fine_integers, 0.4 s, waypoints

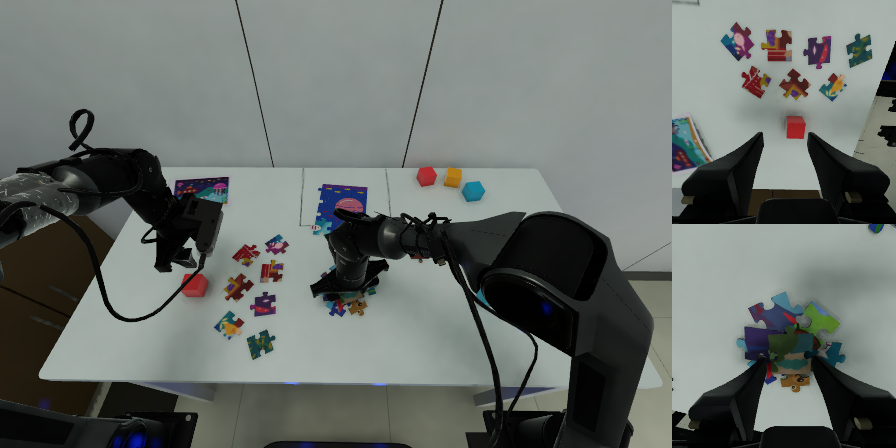R 267 -24 18, -1 1 -100, 36 -93 -1, 60. L 310 288 127, -1 0 -100, -100 -2 1, 56. Camera 9 0 617, 60 1 -80, 0 -100 -1
26745,-2377,1755,-30786,-5710,78,5956,31042,28763,12715,22353,-21932,-125,5634

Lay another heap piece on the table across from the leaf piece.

26801,-2455,1590,-30823,-5747,47,5833,31034,28753,12702,22352,-21926,-124,5592
